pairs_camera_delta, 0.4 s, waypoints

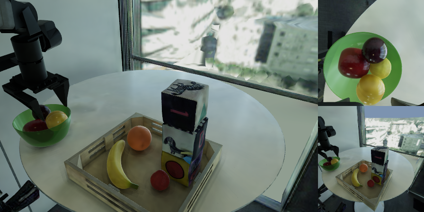R -295 10 598, -12 78 61, 48 -50 73, 74. Camera 433, 2 -87 -50

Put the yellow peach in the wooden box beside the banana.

position x=-2 y=+28 z=+22 rotation rx=-0.6 ry=+1.0 rz=+0.6
